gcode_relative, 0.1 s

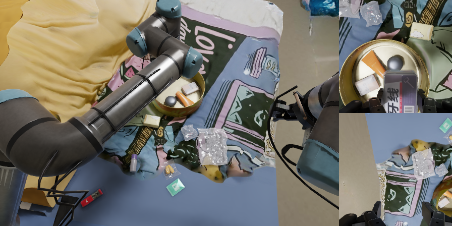R 471 -328 388, 32 -4 -95, 14 99 1, 68. L 749 35 173, 5 1 -100, -19 98 0, 54. Camera 140 -76 914, 49 9 -86, 18 -98 0

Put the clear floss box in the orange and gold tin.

T1 G91 G1 X0.0 Y0.0 Z0.0 A0.0 B0.0 C0.0 S68.6
T2 G91 G1 X8.7 Y-0.1 Z-19.6 A-0.1 B-0.2 C1.8 S14.4
